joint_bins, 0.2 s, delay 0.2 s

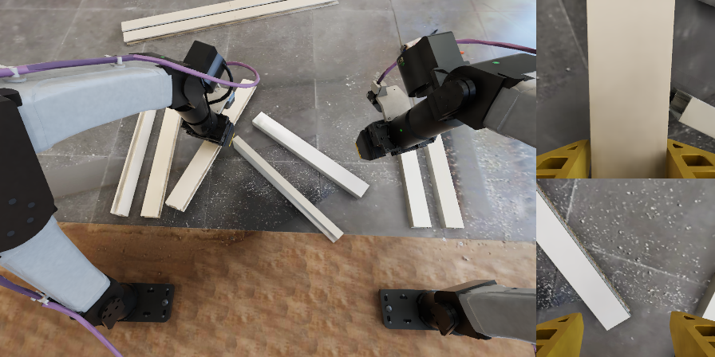R joints 16 92 66 -50 -3 -2, 317 -212 126, 22 11 -97, 31 -95 -4, 52. L joints -23 115 79 -44 -1 -4, 376 153 62, 18 -6 -98, -32 -95 0, 41. Camera 67 6 578, 36 2 -93, 2 -100 -2

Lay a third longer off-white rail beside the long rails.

159 141 138 132 130 132 140 135 131 113 147 128 130 67
